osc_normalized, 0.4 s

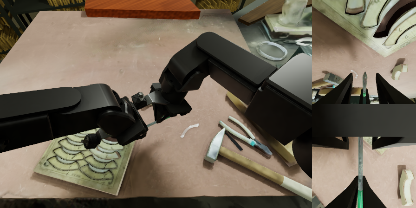R 516 -19 91, -17 33 -93, 89 46 0, 7. L 486 36 84, 17 -33 -93, 88 47 0, 39. Camera 275 -7 500, 58 -1 -81, -1 -100 0

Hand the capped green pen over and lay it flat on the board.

[0.000, 0.000, 0.000, 0.000, 0.000, 0.000, 1.00, 0.000, -0.002, 0.000, -0.001, -0.003, -0.007, 1.00]
